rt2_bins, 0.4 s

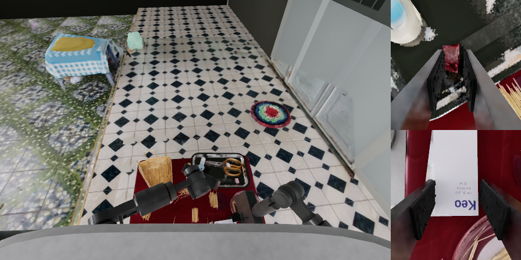R 299 -164 21, 1 38 -93, 99 12 6, 42. L 502 -57 28, 34 -22 -91, -52 -85 1, 18. Base. Camera 60 -1 910, 67 0 -75, 0 -100 0

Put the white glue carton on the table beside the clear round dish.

0 128 128 128 128 128 128 158 128 126 129 127 127 127 167 128 128 128
